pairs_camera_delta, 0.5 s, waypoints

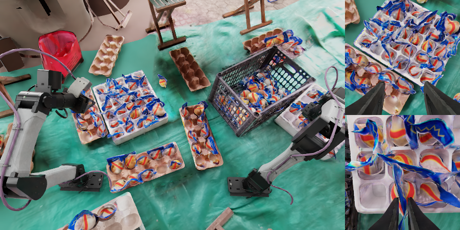R 703 13 960, 25 24 94, 62 71 -35, 10. L -360 -61 788, 30 -7 95, 85 47 -23, 46. Camera 966, 2 -47 -88

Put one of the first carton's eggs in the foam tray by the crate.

R: position x=-3 y=+19 z=+31 rotation rx=-1.8 ry=-1.6 rz=+0.8 grip=-6 | L: position x=+0 y=+1 z=+0 rotation rx=+0.0 ry=+0.1 rz=-0.2 grip=+1
